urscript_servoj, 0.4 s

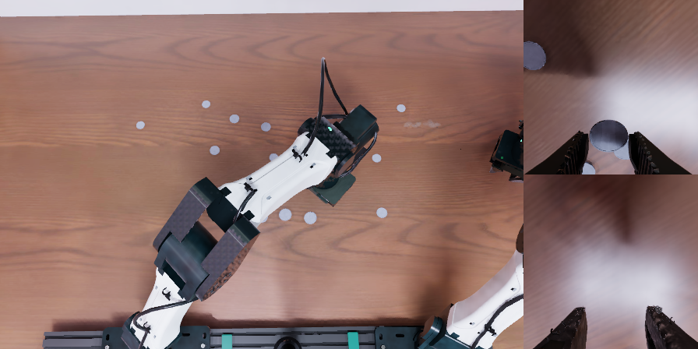R joints -28 117 86 -60 0 0, 332 -430 56, -2 1 -100, -47 -88 0, 37. L joints -47 124 97 -57 1 -4, 301 -64 63, 6 -7 -100, -67 -74 1, 21. Camera 30 25 906, 33 4 -94, 0 -100 -4
servoj([-0.4816, 2.0479, 1.5052, -1.0498, 0.0046, -0.0032]) # right
rq_move(157) # right
servoj([-0.8205, 2.1595, 1.6883, -0.9964, 0.0228, -0.0672]) # left
rq_move(200) # left

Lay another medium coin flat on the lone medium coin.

rq_move(155) # right
servoj([-1.0277, 2.4960, 2.2863, -1.2238, 0.0202, -0.0100]) # left
rq_move(228) # left
